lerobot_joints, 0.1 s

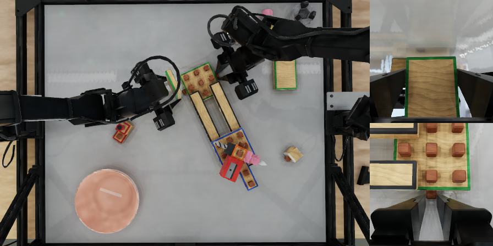R joints -33 109 57 -20 -26 126, 140 -104 18, -21 46 -86, 91 42 0, 13. L joints 8 112 40 32 -14 -11, 97 33 32, 33 -73 -60, 91 42 0, 63. Camera -5 -6 716, 1 1 -100, -1 -100 -1
{"right_j1.pos": -32.6, "right_j2.pos": 108.7, "right_j3.pos": 56.7, "right_j4.pos": -19.8, "right_j5.pos": -25.7, "right_j6.pos": 126.4, "right_grip.pos": 17, "left_j1.pos": 8.3, "left_j2.pos": 111.5, "left_j3.pos": 39.7, "left_j4.pos": 32.5, "left_j5.pos": -13.5, "left_j6.pos": -10.6, "left_grip.pos": 79}

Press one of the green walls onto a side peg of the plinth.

{"right_j1.pos": -32.6, "right_j2.pos": 108.7, "right_j3.pos": 56.7, "right_j4.pos": -19.8, "right_j5.pos": -25.7, "right_j6.pos": 126.4, "right_grip.pos": 0, "left_j1.pos": 8.3, "left_j2.pos": 113.1, "left_j3.pos": 39.5, "left_j4.pos": 35.8, "left_j5.pos": -13.8, "left_j6.pos": -10.4, "left_grip.pos": 28}
